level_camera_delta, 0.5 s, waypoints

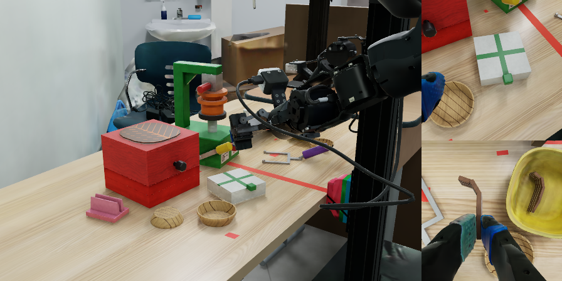R 234 371 1225, -42 86 29, 60 2 80, 2. L 88 299 844, -33 50 80, 92 0 38, 95. Camera 470, 0 34 94, 100 1 0

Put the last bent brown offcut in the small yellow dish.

R529517557496502492498 L500500500
